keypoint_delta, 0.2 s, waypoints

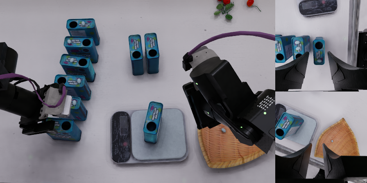R 116 682 243, -24 82 53, 91 0 41, 30. L -227 723 234, 63 77 -6, -9 -1 -100, 53. Camera 855, -4 92 39, 100 4 0

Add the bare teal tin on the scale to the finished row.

R362488490564488563626486485 L500500500501499505500499496
